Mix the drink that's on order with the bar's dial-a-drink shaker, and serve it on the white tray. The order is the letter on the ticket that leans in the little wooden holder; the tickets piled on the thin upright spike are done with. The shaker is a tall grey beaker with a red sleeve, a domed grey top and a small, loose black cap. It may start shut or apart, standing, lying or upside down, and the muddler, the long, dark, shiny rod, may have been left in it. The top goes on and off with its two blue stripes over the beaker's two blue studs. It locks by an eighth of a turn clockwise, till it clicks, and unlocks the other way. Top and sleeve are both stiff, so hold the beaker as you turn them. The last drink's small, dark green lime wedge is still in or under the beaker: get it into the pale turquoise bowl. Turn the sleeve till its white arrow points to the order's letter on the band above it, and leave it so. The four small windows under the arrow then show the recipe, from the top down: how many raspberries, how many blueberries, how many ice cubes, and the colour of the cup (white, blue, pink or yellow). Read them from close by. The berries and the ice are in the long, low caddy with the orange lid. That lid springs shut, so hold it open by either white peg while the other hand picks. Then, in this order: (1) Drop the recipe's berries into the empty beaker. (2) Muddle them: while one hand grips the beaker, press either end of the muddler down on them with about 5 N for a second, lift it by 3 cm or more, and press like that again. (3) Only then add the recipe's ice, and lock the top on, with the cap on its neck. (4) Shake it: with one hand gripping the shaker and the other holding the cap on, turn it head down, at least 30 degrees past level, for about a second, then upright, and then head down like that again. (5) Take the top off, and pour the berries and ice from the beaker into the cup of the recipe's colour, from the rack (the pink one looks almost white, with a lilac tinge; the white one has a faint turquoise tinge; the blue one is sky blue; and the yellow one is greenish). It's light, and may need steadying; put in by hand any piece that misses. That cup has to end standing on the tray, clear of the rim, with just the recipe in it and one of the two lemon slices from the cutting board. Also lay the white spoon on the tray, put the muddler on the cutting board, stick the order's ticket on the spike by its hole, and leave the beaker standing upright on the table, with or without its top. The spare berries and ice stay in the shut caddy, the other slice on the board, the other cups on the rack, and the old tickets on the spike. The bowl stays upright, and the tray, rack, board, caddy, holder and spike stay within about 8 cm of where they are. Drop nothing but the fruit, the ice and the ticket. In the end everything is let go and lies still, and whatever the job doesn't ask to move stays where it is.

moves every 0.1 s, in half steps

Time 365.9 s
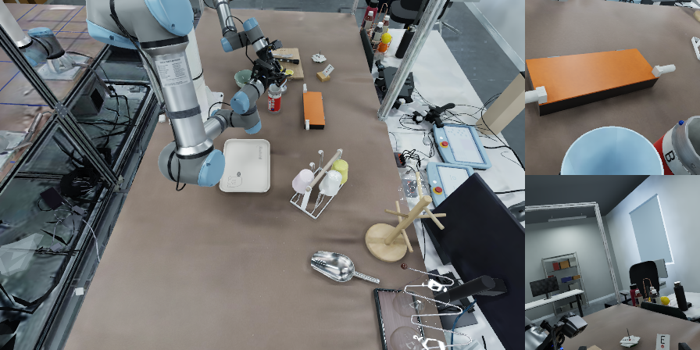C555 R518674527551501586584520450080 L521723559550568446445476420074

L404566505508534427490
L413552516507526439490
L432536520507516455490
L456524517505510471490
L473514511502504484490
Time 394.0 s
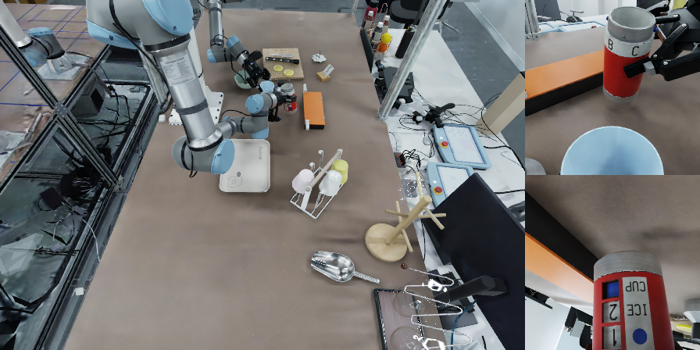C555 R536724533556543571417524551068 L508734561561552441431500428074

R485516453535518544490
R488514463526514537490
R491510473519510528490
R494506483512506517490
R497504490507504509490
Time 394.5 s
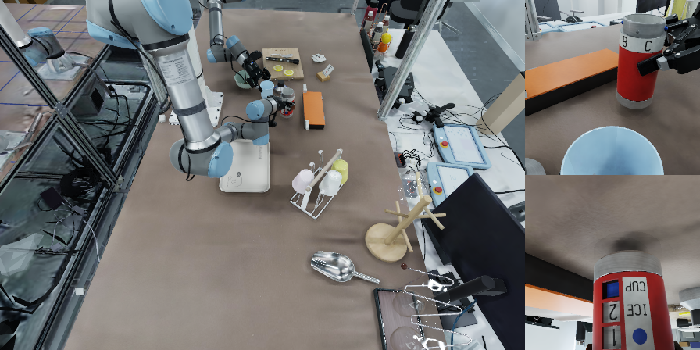C555 R534726528553543573419502558068 L508734561561552441431500428074

R498502496505502506490
hold
hold
hold
R500512500
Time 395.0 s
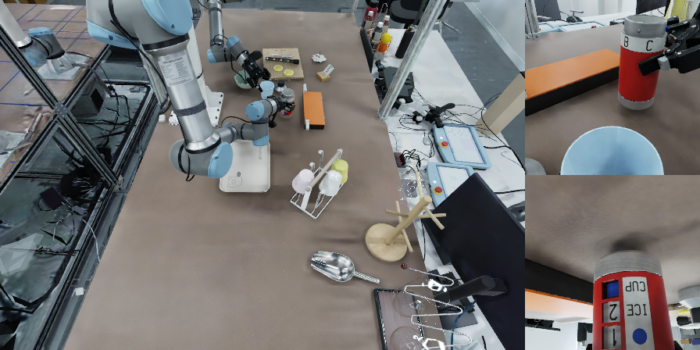C555 R534726527553543573419500559068 L508734561561552441431500428074

R500524500
R500526500
R500520502500500500520
R498514504500500500520
R498508504500500500520
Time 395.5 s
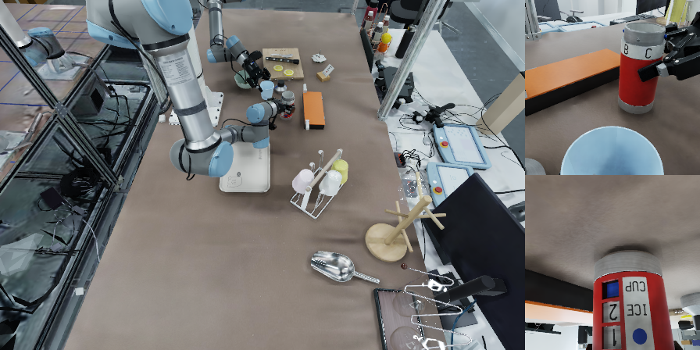C555 R535729527553543573419500559070 L508734561561552441431500428074

R498504504500500500520
R496502504500500500515
R496502504
R496502504
R498502502
R498502502
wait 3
R489486489
R479472476
R465450454
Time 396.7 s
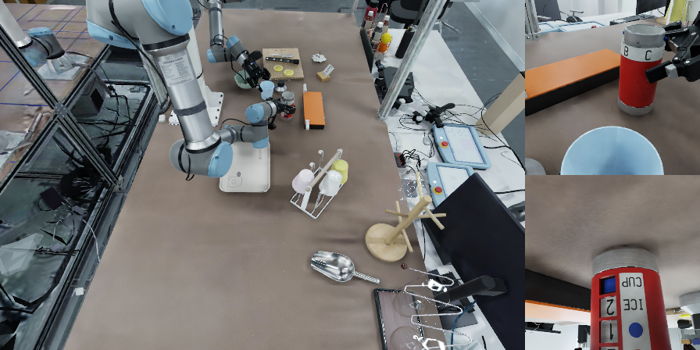C555 R533728526553543573419499559087 L508734561561552441431500428074

R453436437
R445422424
R438416416
R452432433
R467452453
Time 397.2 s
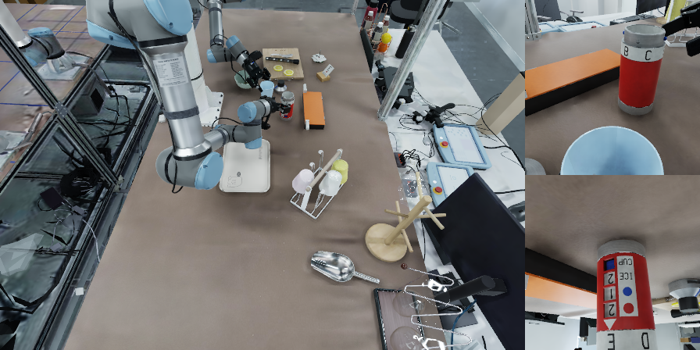C555 R526718516553543573419499559087 L508734561561552441431500428074

R481472472
R490486485
R495494493
R498498496
hold
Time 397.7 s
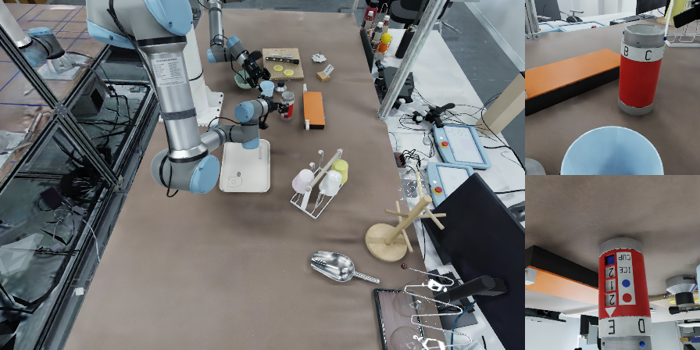C555 R524715513553543573419500559087 L508734561561552441431500428074

hold
R502502504
R502502504
R502502504
R502502502
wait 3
L500502500
hold
L500502500500500500514
L500502500500500500513
L500502498500500500513
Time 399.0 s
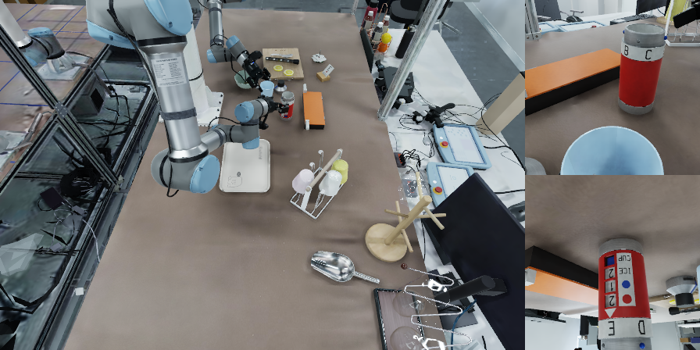C555 R524715513553543573419500559087 L508734561561552441431500428075

L500500498500500500513
L500500498500500500512
hold
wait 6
L486482516
L469464532
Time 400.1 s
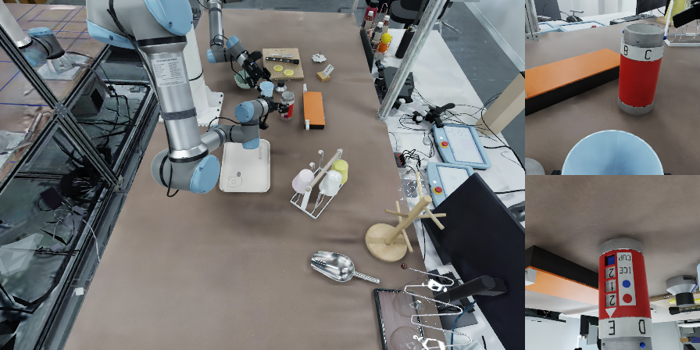C555 R524715513553543573419500559087 L507734561561552441431500428087

L448438552
L429418570
L440402559
L457390543
L477370525500500500493
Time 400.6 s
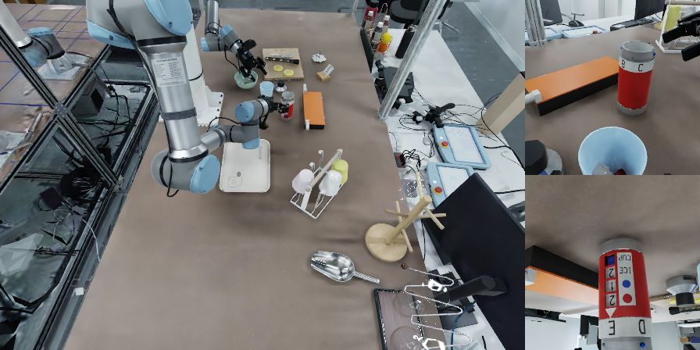C555 R524715513553543573419500559087 L499722569561552441431500428087

L487352513500500500493
L495338507500500500489
L498330504500500500489
L498368502500500500494
L500408502
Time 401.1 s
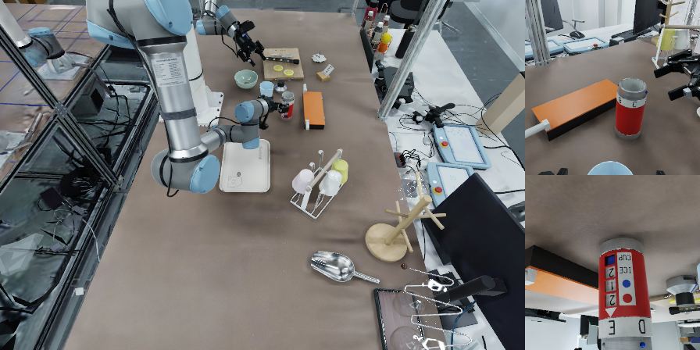C555 R524715513553543573419500559087 L498699570561552441431500428077

L502448504
L502474502
L502486502
L502494502
L502496502
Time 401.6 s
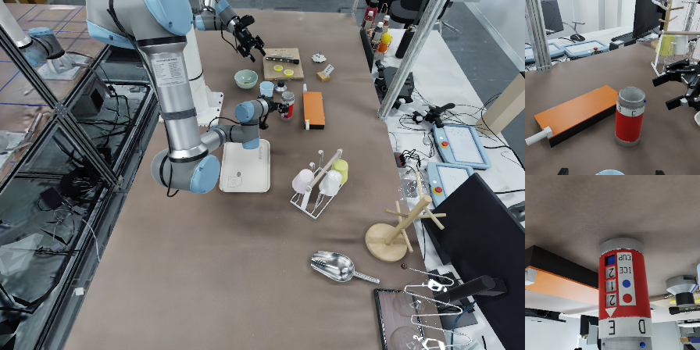C555 R524715513553543573419500559087 L498695570561552441431500428076

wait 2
L502500500
L501508494500498504500
L502520484501494510500
L503536472500490518500
L504552461501486528500
L507566453502480536500
L508576447503474544500
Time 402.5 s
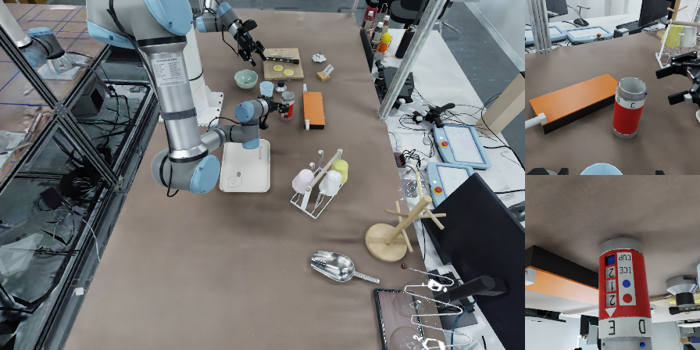C555 R524715513553543573419500559087 L499700566558559444435493424076

L512584444503466548500
L514588446506458554500
L516588450507450558500
L519584456509440559500
L520578462509432559500
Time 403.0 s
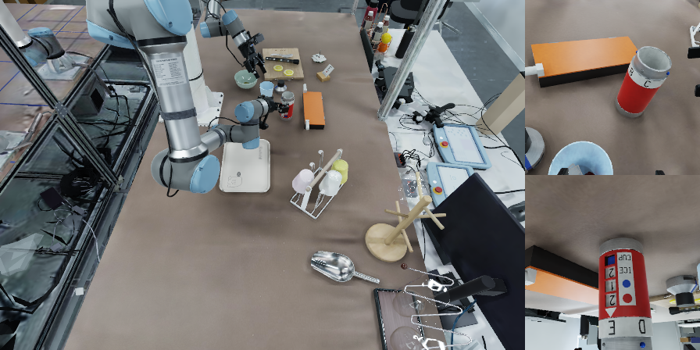C555 R524715513553543573419500559087 L501713558550576459458480412076

L521568471511426559500
L520556480512420557500
L519542488514414555500
L515528494516410551500
L512512501517408544500
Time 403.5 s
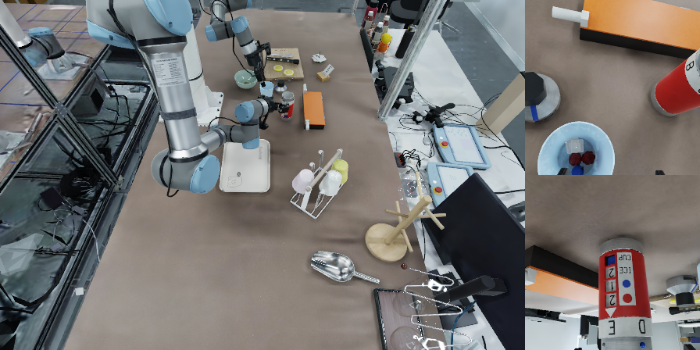C555 R524715513553543573419500559087 L503722555537591483504480402076

L509500505517408540500
L505488509518412534500
L501478510517418528500
L499474512517426524500
L497472510514434519500
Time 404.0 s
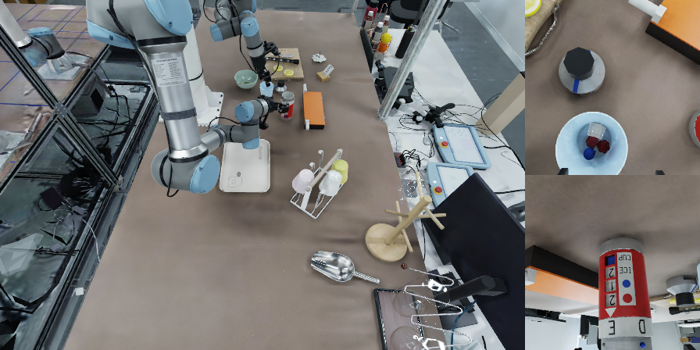C555 R524715513553543573419500559087 L504720556523597505548493413076

L497474508512446515500
L497478506509460509500
L498486502505476506500
L498490500502486504500
L500496500502494502500
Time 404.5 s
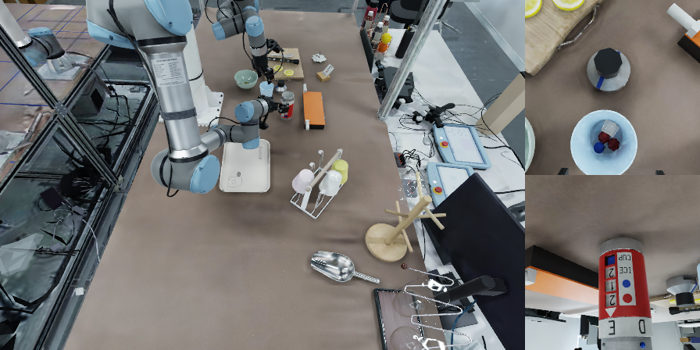C555 R524715513553543573419500559087 L504718557516598513565500424076

hold
hold
hold
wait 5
L509504511498494500500
L537518540494476501500
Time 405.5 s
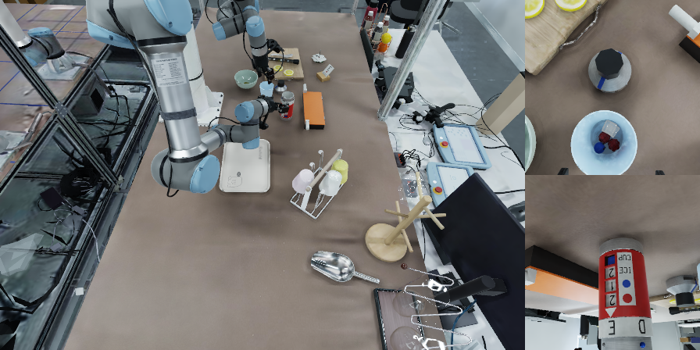C555 R524715513553543573419500559087 L504717557516598514566500425076

L576536586490452503500
L617552642485426506500
L649558696481402508500
L624546667483418506500
L631540697481408506500
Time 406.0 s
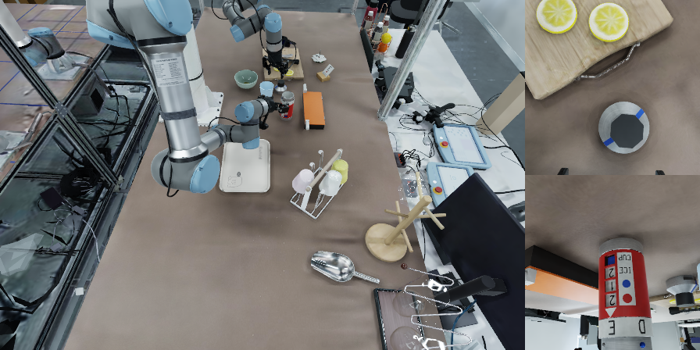C555 R524715513553543573419500559087 L521724577508599511588497453076

L627528715479402508500
L598520674483422506500
L592510687483420508500
L576504675483428508500
L559500648485440506500
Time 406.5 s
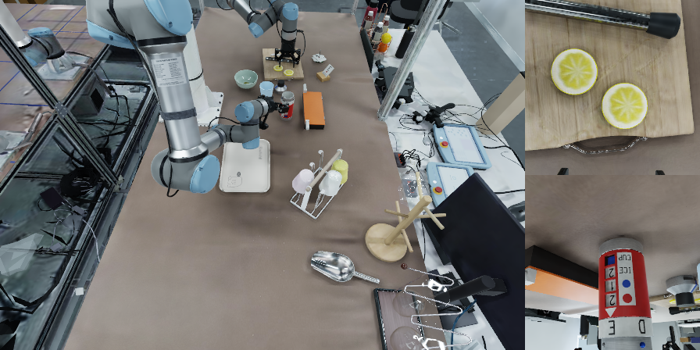C555 R524715513553543573419500559087 L536727605502600503600498495076

L540498608489456505500
L524498568494474503500
L512500537496486502500
L504500520498492500500
L501500510
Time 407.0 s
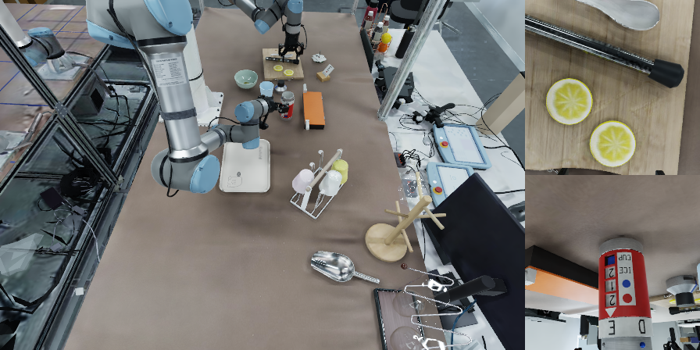C555 R524715513553543573419500559087 L540727615500600500600500509076

L501500506
hold
hold
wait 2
L500536500
L500600498
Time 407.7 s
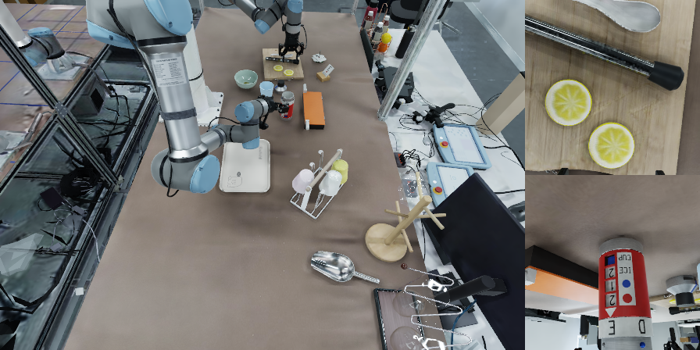C555 R524715513553543573419500559087 L541728616500600499599500511076

L498634500
L496620498
L496584498
L496550498
L498526498
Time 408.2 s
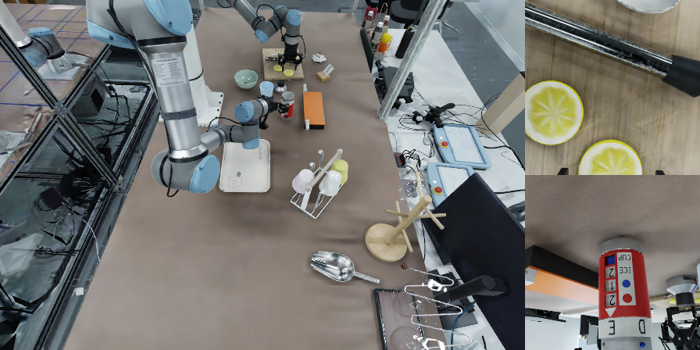C555 R524715513553543573419500559087 L540742616500600499599500511076

L498512496
L498506496
L498504496
L498502496
L498502496
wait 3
L500510498
L500518500
L500516500500502500460
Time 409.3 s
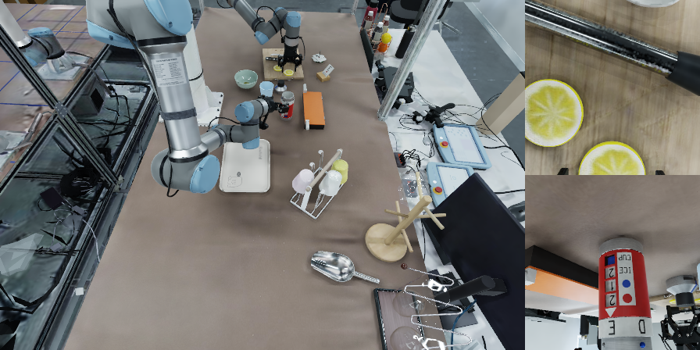C555 R524715513553543573419500559087 L540744616500600499599500510076

L500512500500502500460
L500508500500500500460
hold
L500502500500500500460
L500502500500500500460
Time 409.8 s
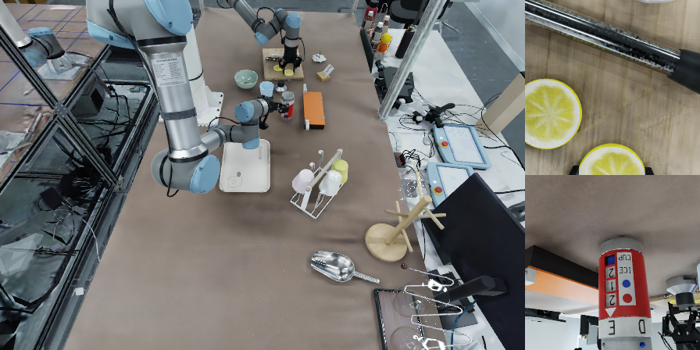C555 R524715513553543573419500559087 L540745615500600499599500510059

L500502502502500500460
L500502502502500500460
hold
hold
hold
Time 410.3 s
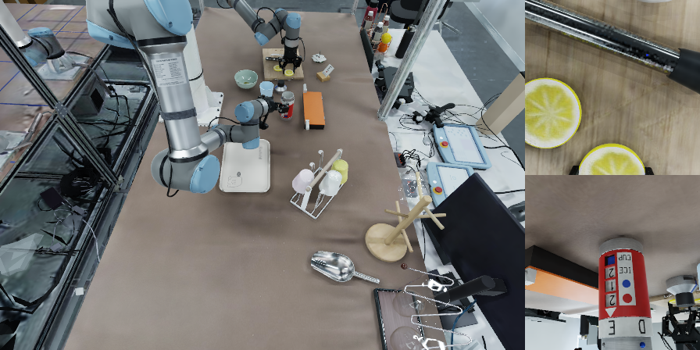C555 R524715513553543573419500559087 L540745615500600500599500510059

hold
L500480502
L500458502
L500424502
L500396502
L500378504
L500366504
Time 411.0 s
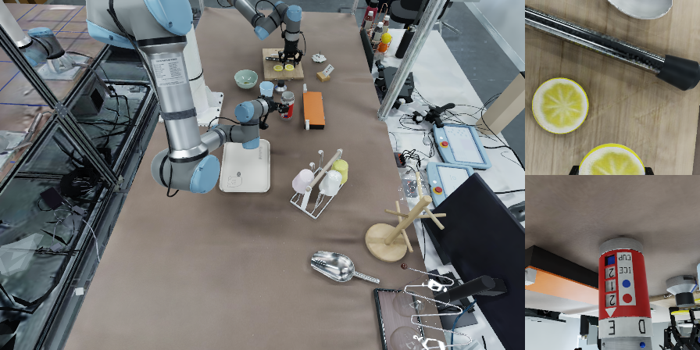C555 R524715513553543573419500559087 L540734615500600500599500510059

L500394504
L500426504
L500458504
L500478504
L500490504
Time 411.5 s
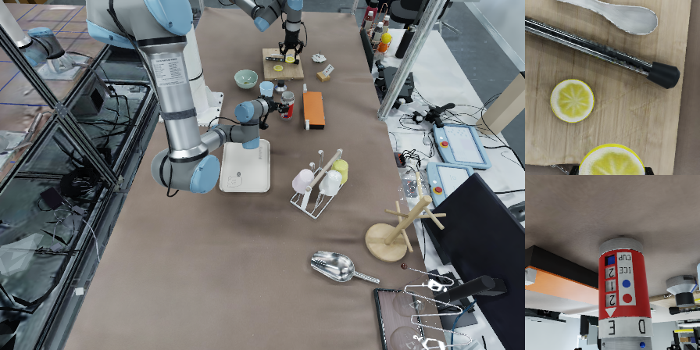C555 R524715513553543573419500559087 L540723615500600500599500510059

hold
L500502504
L502504502
L502506502
L502504500
L502504500
L500504500
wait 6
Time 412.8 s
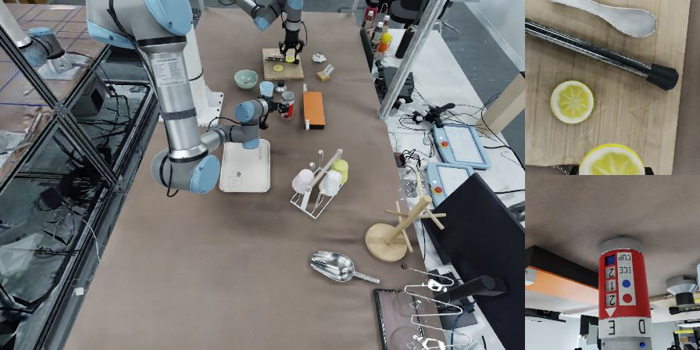C555 R524715513553543573419500559087 L540723616500600500599500510059

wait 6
L496500482496500496490
L479500442488496487490
L457494388475492477490
L434482340460486468490
L417470320450480467490
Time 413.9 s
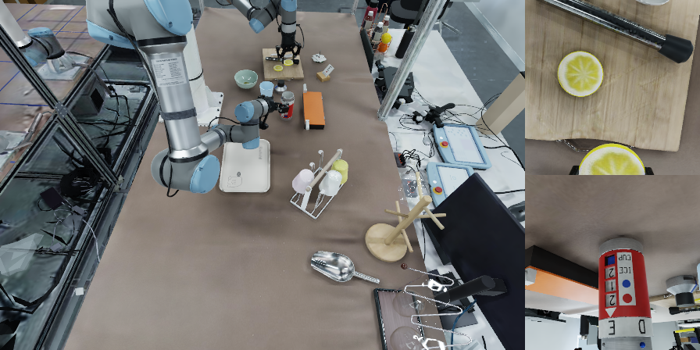C555 R524715513553543573419500559087 L536723604509599492599492513058

L421464338453482473490
L441470384464486482490
L462478428477490491490
L480486462487494495490
L490492483494498497490
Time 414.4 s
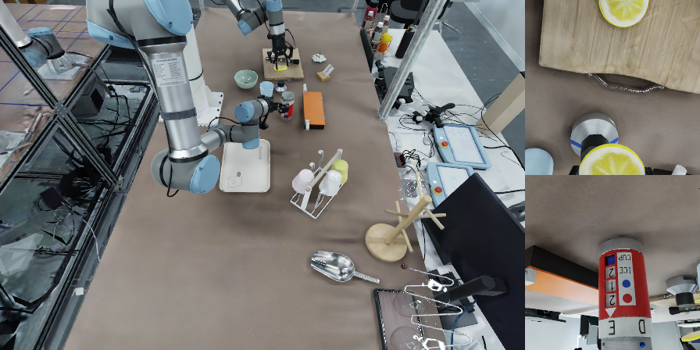C555 R524715513553543573419500559087 L528719587519595476597486522058

L495496493
L498498498
hold
hold
hold
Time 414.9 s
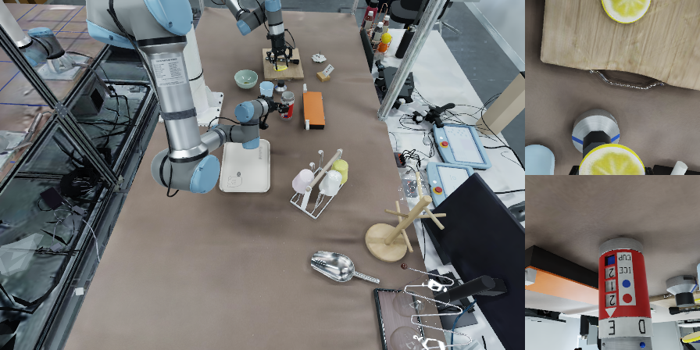C555 R524715513553543573419500559087 L527719587520595475596486522058

L493500489496498498490
L473504455483492496490
L442504412465484494490
L411498373445476494490
L385488354431470498490
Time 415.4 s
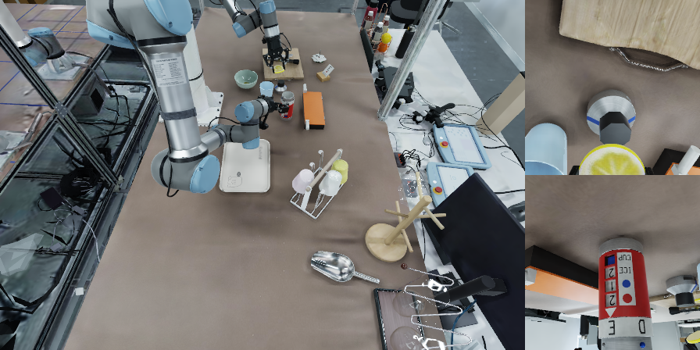C555 R524715513553543573419500559087 L522719578524590464595486529058

L377478357428468504490
L392476385436472507490
L423480424455480507490
L453488457472488505490
L475494479486494504490
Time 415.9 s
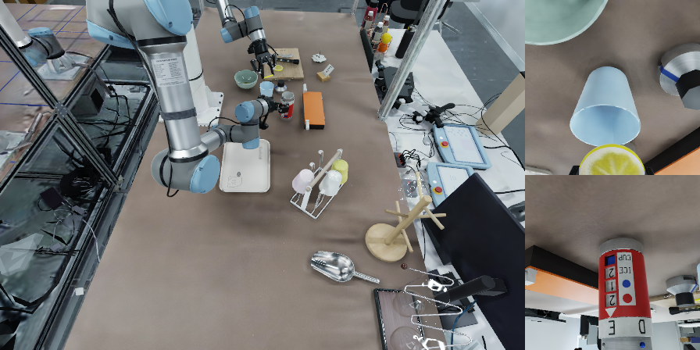C555 R524715513553543573419500559087 L508716562528577443590499543058

L489498489494498503490
L496500496
hold
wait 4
L502522500
L502556500
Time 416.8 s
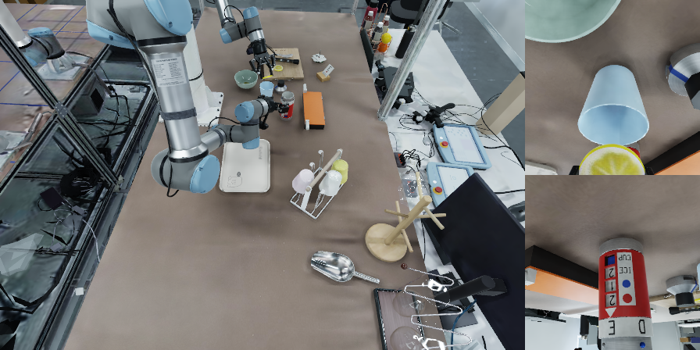C555 R524715513553543573419500559087 L507717561528577442590500543058

L502572500
L500562498
L498544498
L498524498
L498512498
